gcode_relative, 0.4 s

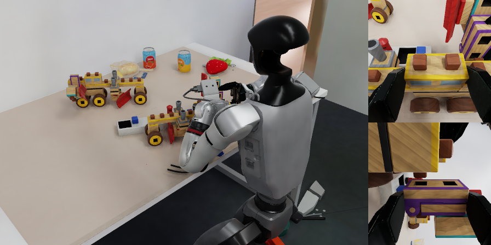R 300 -102 106, 27 96 -1, 0 1 100, 63. L 280 -13 117, 81 -40 -43, -43 -90 1, 63. Camera -525 738 754, 65 -54 -54, -64 -77 -1

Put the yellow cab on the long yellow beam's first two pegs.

T1 G91 G1 X-2.3 Y1.5 Z-0.3 A-0.1 B0.0 C-0.1 S49.6
T2 G91 G1 X-0.1 Y-0.1 Z0.1 A0.0 B0.0 C0.0 S49.6
